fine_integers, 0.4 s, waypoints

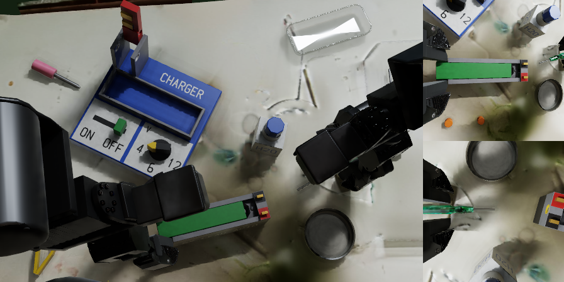R 374 -256 18, -3 5 -100, 87 49 0, 22. L 273 4 56, 10 -40 -91, -97 -23 -1, 29. Camera 139 7 857, 31 -8 -95, -2 -100 8
37420,-25605,1775,-15555,-26673,-474,2220,27324,369,5627,22277,-17600,4899,2877

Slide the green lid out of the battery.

37336,-25539,4144,-15536,-26686,-534,2331,27243,600,5405,22233,-17574,4839,1412
